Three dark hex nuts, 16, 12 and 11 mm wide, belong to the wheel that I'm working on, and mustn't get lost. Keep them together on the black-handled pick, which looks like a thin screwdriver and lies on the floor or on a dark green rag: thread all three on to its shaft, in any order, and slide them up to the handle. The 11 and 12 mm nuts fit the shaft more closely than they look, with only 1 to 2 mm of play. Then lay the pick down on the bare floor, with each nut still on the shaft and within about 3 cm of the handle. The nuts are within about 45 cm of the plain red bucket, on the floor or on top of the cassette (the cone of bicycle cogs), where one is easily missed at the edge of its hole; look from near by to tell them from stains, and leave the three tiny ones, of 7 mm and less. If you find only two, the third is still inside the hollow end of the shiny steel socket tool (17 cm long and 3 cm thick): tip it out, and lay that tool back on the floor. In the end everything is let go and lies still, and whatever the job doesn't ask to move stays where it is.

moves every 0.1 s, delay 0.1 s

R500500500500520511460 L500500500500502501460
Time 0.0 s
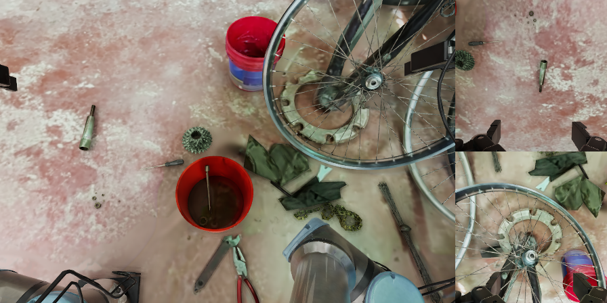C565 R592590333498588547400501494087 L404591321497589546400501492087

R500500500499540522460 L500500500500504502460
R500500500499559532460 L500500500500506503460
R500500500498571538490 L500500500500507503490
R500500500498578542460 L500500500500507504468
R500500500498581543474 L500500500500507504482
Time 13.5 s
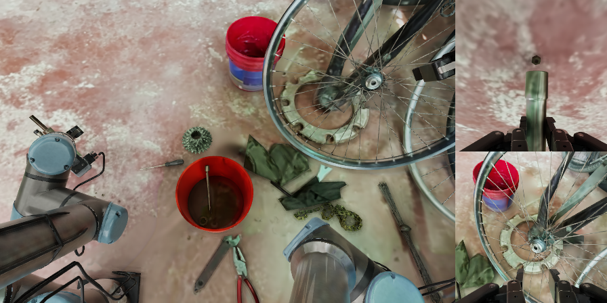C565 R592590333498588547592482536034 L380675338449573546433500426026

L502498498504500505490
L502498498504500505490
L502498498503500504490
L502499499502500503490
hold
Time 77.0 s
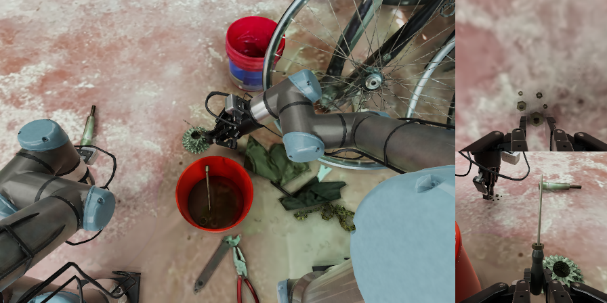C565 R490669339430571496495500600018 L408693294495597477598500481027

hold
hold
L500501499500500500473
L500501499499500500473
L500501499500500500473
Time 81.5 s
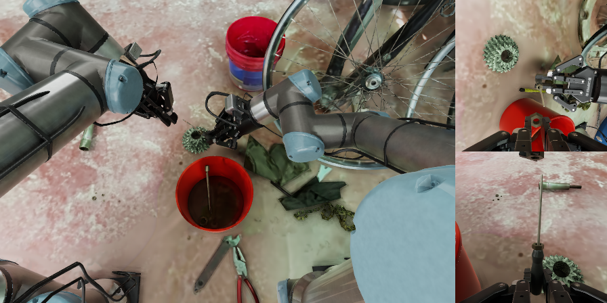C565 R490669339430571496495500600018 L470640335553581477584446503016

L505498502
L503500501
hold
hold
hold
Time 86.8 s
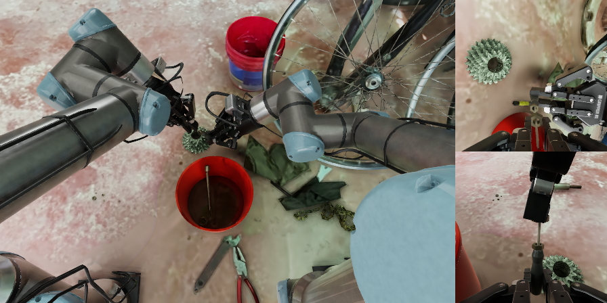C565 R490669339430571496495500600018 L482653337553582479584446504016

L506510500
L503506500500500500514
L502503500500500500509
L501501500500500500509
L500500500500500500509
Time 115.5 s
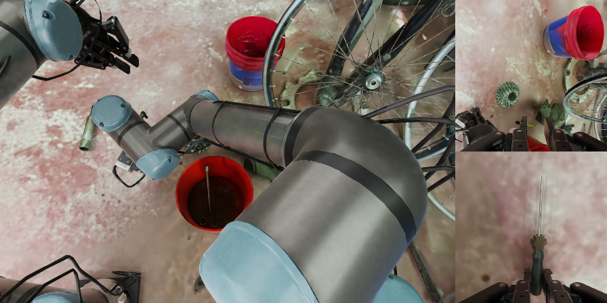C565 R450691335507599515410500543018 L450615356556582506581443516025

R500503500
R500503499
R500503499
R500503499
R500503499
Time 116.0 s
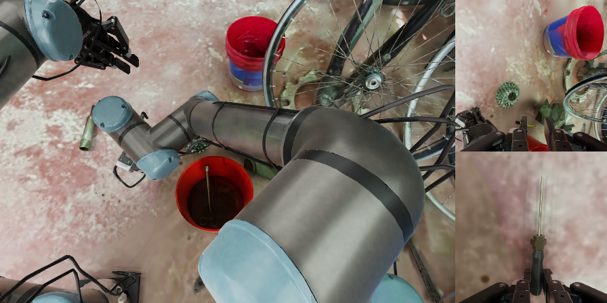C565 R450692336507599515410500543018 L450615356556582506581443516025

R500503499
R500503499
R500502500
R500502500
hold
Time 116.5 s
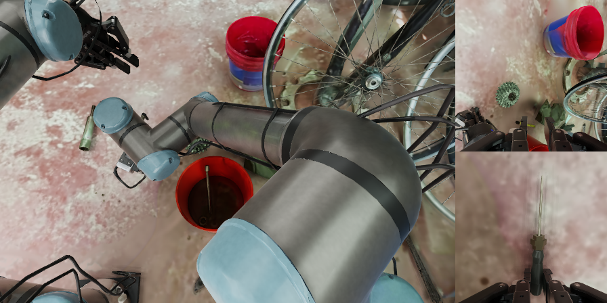C565 R450693335507599515410500543018 L450615356556582506581443516025

R500501500
R500501500
R500502500
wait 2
R500502500
hold
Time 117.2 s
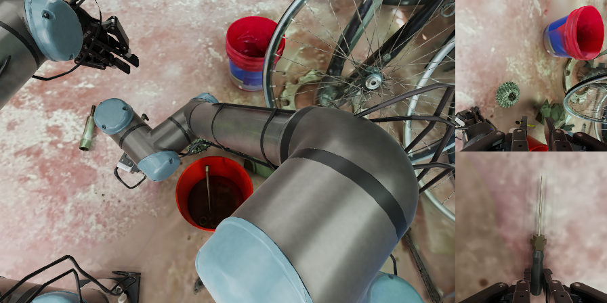C565 R450694335507599515410500543018 L450615356556582506581443516025

R500502500
R500500500
hold
R500499500
R501498499
R501498499
R501498499500500500524
R501498499500500500524
R501498500500500500524
R500498500500500500524
R500498500500500500517
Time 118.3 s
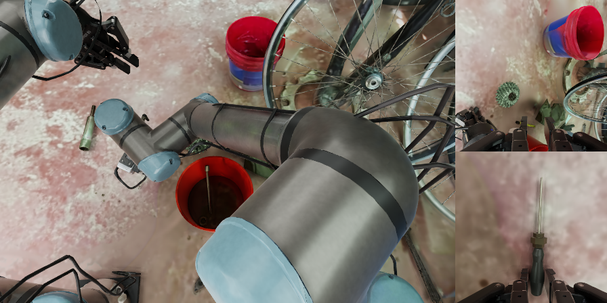C565 R451694335507599515410500543032 L450615356556582506581443516025

hold
R500498500
hold
hold
hold
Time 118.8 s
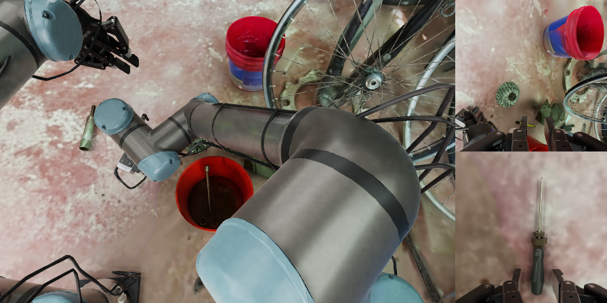C565 R451694335507599515410500543041 L450615356556582506581443516025

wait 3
R500478500
R500455500
R500434500
R500420500
R500435500
R500454500
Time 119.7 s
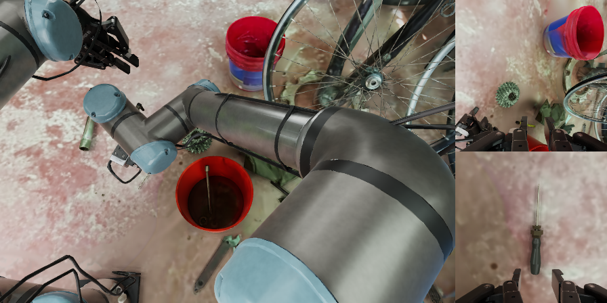C565 R451680335507599515410500543041 L450615356556582506581443516025

R500473500
R500487500
R500494500
R500498500
hold
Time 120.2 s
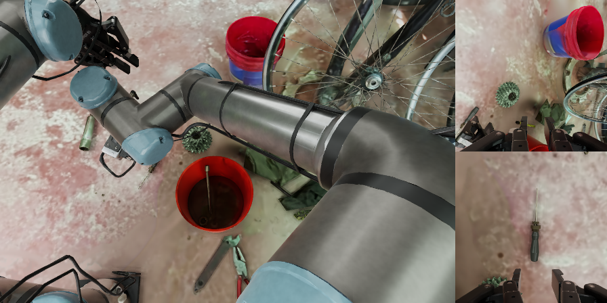C565 R451671335507599515410500543041 L450615356556582506581443516025

hold
R500502500
R500502500
hold
R500502500
R500502500
R501502499
hold
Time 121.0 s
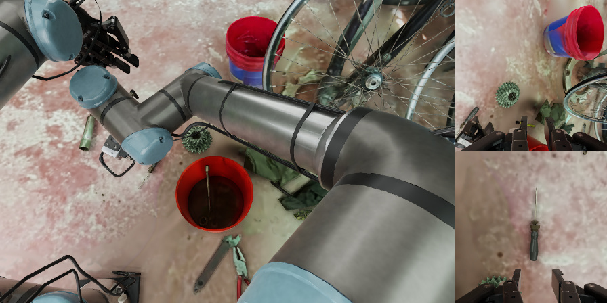C565 R450671335507599515410500543041 L450615356556582506581443516025

hold
hold
hold
hold
hold
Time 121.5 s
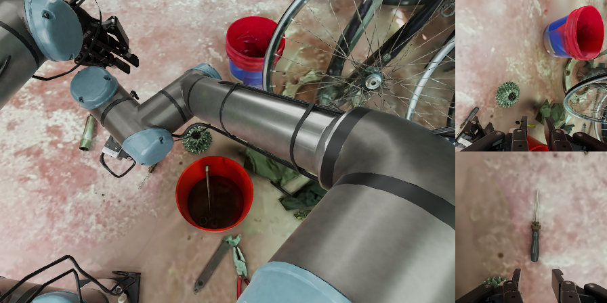C565 R451671335507599515410500543041 L450615356556582506581443516025

hold
hold
hold
hold
hold
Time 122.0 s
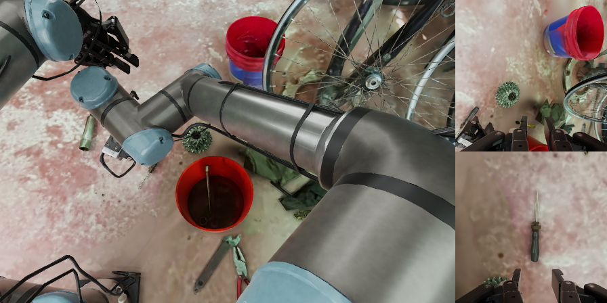C565 R451671335507599515410500543041 L450615356556582506581443516025

hold
hold
hold
hold
hold
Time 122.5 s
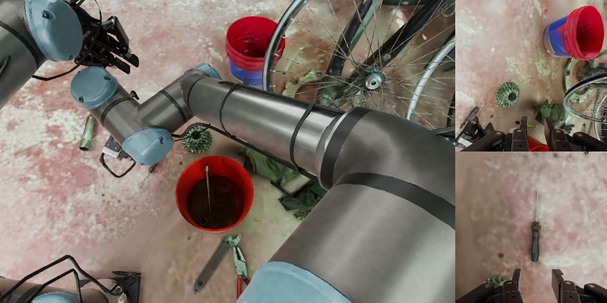C565 R451671335507599515410500543041 L450615356556582506581443516025

done
